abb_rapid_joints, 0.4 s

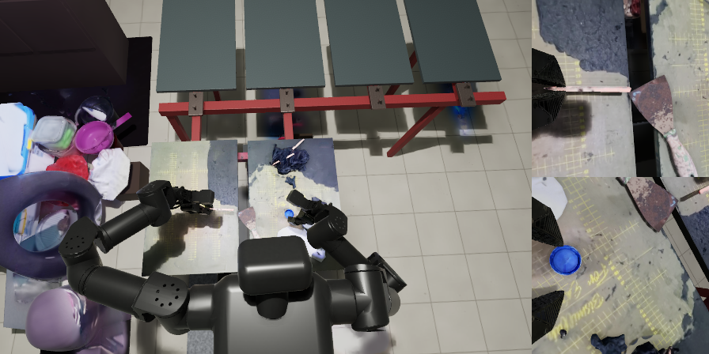R joints 1 -29 34 -132 30 78 56, 319 -118 49, 22 35 -91, 84 -55 0, 53. L joints -69 71 -101 -112 20 22 -42, 346 229 53, -1 -39 -92, -100 8 -2, 5. Camera 63 14 1337, 31 -2 -95, -4 -100 1
T_ROB_R: MoveAbsJ [0.6,-29.2,33.9,-131.9,29.8,78.3,55.8], vmax, fine, tool0;
T_ROB_R: g_MoveTo 53.1;
T_ROB_L: MoveAbsJ [-68.8,70.5,-100.6,-112.1,19.9,22.4,-42.5], vmax, fine, tool0;
T_ROB_L: g_MoveTo 5.4;

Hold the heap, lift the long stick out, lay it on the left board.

T_ROB_R: MoveAbsJ [1.3,-28.8,34.2,-132.6,30.4,78.7,56.0], vmax, fine, tool0;
T_ROB_R: g_MoveTo 54.0;
T_ROB_L: MoveAbsJ [-65.5,70.1,-102.6,-107.6,18.4,17.8,-39.8], vmax, fine, tool0;
T_ROB_L: g_MoveTo 0.0;
